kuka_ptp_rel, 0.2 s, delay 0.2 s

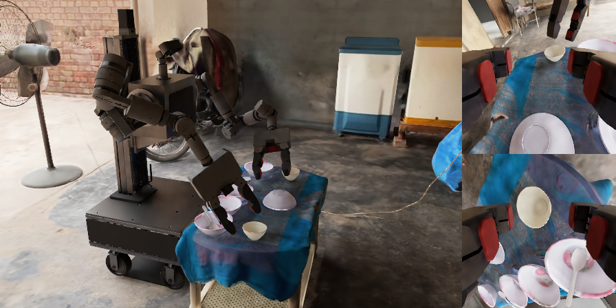R joints 40 50 -51 -102 -65 -36 -94, 513 -357 105, 36 31 -88, -58 -66 -47, 106. L joints -120 -83 125 -95 -65 57 52, 546 -64 187, 23 -91 -34, -96 -14 -26, 106. Camera 941 -1677 878, -32 88 -34, 94 34 0

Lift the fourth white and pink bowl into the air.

L: PTP_REL {A1 3.78, A2 0.69, A3 -1.84, A4 0.13, A5 -3.78, A6 -6.17, A7 -6.03}
L: GRIP(105.9)
